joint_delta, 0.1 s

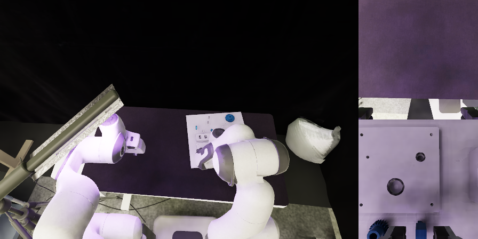R joints 6 15 0 -151 -1 168 48, 421 -202 55, 2 0 -100, 8 -100 0, 25. L joints -1 -39 0 -159 1 120 46, 328 243 305, 0 1 -100, -5 -100 -1, 78. Camera -102 -42 1215, 56 3 -83, 2 -100 -3

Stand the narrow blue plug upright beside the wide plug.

R511493505570507413514499
